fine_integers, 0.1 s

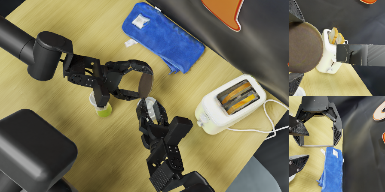R 374 -58 307, 54 71 -45, 54 -71 -46, 41. L 428 -2 267, 55 -69 -47, -66 -1 -75, 99. Camera 161 -218 1197, 23 21 -95, 66 -75 0
37381,-5838,30672,-21710,-4158,-10068,4091,42821,-221,26720,-15224,21595,-15753,9930

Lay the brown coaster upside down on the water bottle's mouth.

37372,-5835,30667,-21712,-4176,-10050,4043,42592,-587,26516,-14994,21730,-15829,8834
